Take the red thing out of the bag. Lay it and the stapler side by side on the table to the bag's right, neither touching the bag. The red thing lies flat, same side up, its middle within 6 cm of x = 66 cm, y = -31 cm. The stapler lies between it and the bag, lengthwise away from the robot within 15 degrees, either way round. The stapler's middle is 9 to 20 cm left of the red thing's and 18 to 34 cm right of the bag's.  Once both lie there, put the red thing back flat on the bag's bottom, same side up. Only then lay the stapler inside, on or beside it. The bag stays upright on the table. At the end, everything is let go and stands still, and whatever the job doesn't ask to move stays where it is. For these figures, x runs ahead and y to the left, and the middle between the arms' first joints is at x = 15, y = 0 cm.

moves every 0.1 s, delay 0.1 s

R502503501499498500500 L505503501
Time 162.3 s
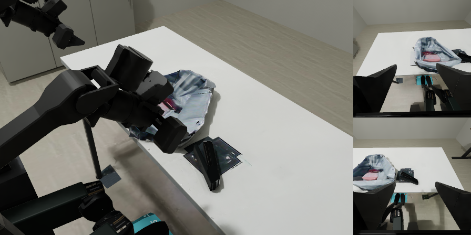C539 R497614385561564546559501419086 L421611484563562547558502419087

R503507503498496500500 L511505501
R504509504498495501500 L514506501
R504509504498495501500 L514506501
R504508504498496500500 L514506502500500501500
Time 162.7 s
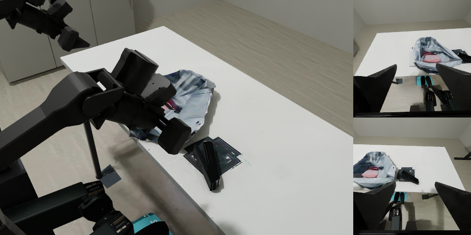C539 R498617386558566548564500423086 L426613484563562547558502419087

R503507504498496500500 L514506502
R504508504498495500500 L514506502
R503505502499496500500 L509503501
R503505502499497500500 L509504501
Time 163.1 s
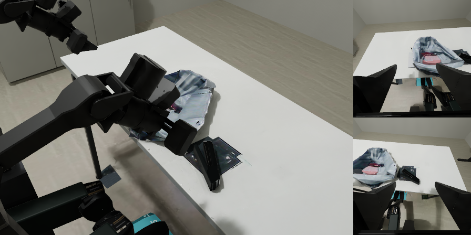C539 R499620387555567550568498427086 L430615485562563547558503419087

R504506503498497500500 L511505501
R504508504498496500500 L514506502
R504508503498495500500 L514507502500499501500
R504508503498495500500 L514506501
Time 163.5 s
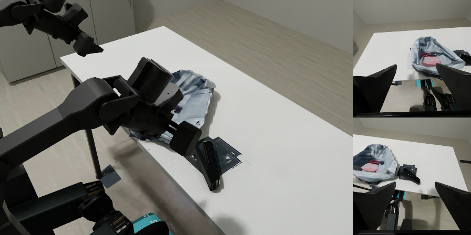C539 R500622389552569551572497430086 L435618486562564547558503419087

R504508504498495500500 L514505501
R505508504498496500500 L514505501
R503505502499497500500 L509503502
R503505502498497500500 L509503501
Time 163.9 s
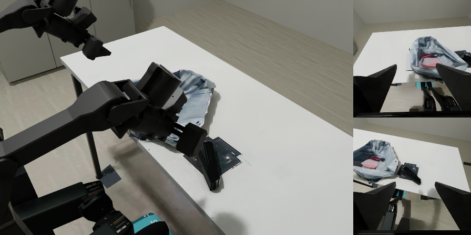C539 R502626390548570552576496436086 L440621486561564547559504419087

R504507503498496501500 L511505501
R504508503498495500500 L514505501500500501500
R504507504498495500500 L514506502
R504507504498496500500 L514506502
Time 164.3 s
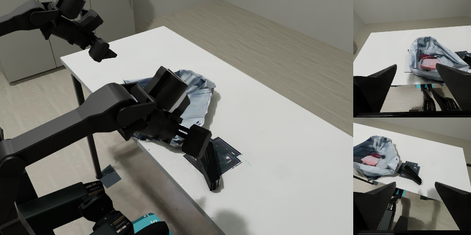C539 R503629391545572553580495440086 L444623487560565547559504419087

R504507504498496500500 L514505502
R503508503498495500500 L514506502
R503506503499497500500 L509503501
R503505502499497500500 L509503501
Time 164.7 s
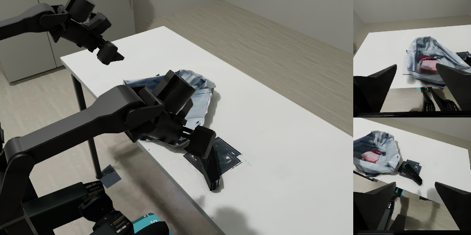C539 R504632392541573554583493445086 L450625487560565547558505419087

R504507503498496501500 L511504502501500500500
R504508504498495501500 L513506502
R504507504498495500500 L514506501
R504507504498496500500 L514506502500500501500
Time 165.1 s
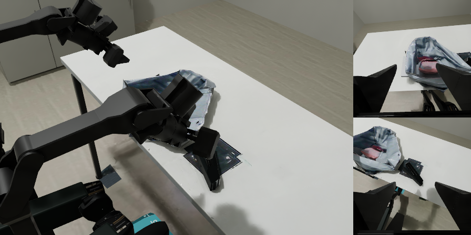C539 R506635394537575554586493450086 L454628488560565547558506419087

R504507503498496500500 L514506501
R504508503498495500500 L514504502
R503505502499497500500 L509504501
R503504503499497500500 L509504501
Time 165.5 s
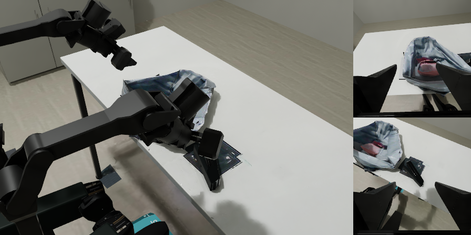C539 R507638395534577555589492456086 L459630488559566547558506419087

R503505503498496500500 L512504501
R504507503498496500500 L514506502
R504508504498495500500 L514506501500499501500
R505508504498496500500 L514505502
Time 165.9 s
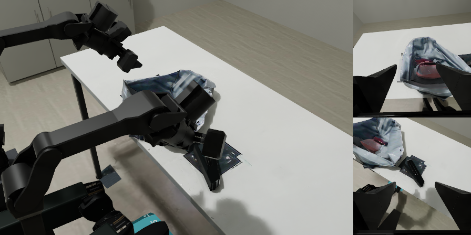C539 R508641396530578555592492461086 L463633489559566547558507419087

R504507504498496500500 L514506502
R504507503498495500500 L513506502
R503504502499496500500 L509503501
R503504502499497500500 L510503500
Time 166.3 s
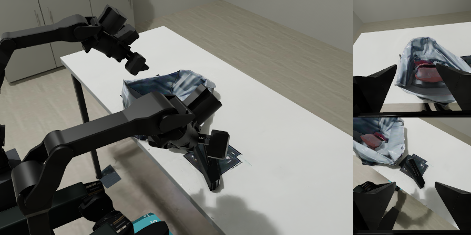C539 R510644397527580554594491467086 L468636489557566548559507419087

R503506503498497500500 L512505501
R504508503498496500500 L514507501
R504508504498495500500 L513507501500500501500
R504507504498495500500 L513506501
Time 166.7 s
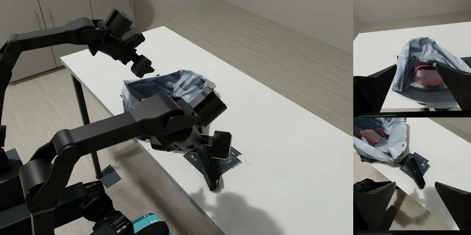C539 R511647398523581554596491472086 L473638490557567548559508419087

R504507504498495501500 L513506502
R504507504498495501500 L513507502
R503505502499497500500 L509504501
R503505502499497499500 L508505500500500501500
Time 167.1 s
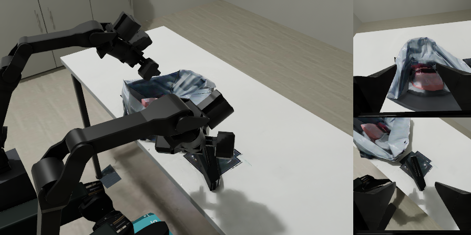C539 R512650400519583553597491479086 L478641490557567548559508419087

R504507503498496500500 L509508500
R504507504498495500500 L511510500
R504508504498495500500 L511511501500500501500
R504507503498496500500 L511510501500499502500
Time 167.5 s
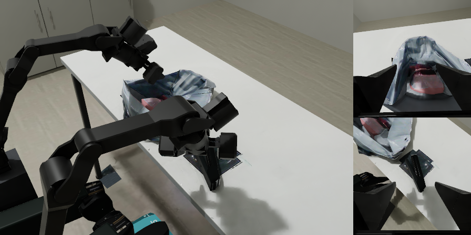C539 R514653401516584552598491485086 L482645491556568548558509419087

R504507503498496500500 L511510500
R504507503498495500500 L510510500
R503505503499497500500 L507507501
R503505503499497500500 L505508501499500501500
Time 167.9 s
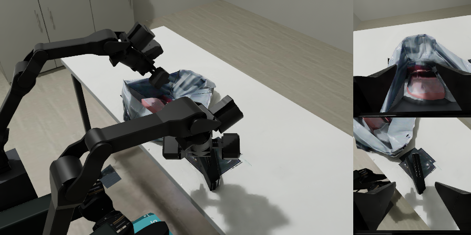C539 R515656402512585551599491491086 L485649490554569548559510420087

R503506503498496500500 L505510500499500502500
R504507503498496500500 L505513499
R504507503498496500500 L505513499500500502500
R504507503498496500500 L505513499
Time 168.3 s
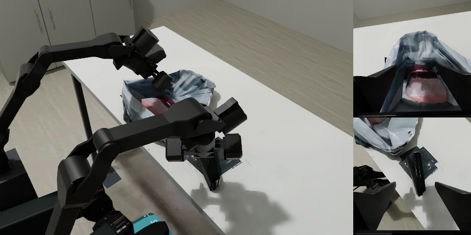C539 R516659403509586550600491496086 L487654491552571548558511420087

R504506503498496500500 L505511500500500502500
R503505502498497500500 L504510500
R503504502499497500500 L504508499
R503503502499498500500 L503508499499500501500
